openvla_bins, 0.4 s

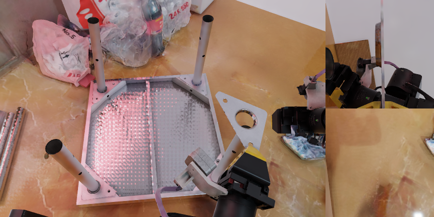R 354 37 602, 0 11 99, 100 1 0, 94. L 152 78 396, 42 -77 49, 11 -49 -86, 2. Camera 831, 0 -54 -84

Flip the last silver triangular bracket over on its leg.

128 128 128 128 128 128 255 129 129 129 191 13 203 0
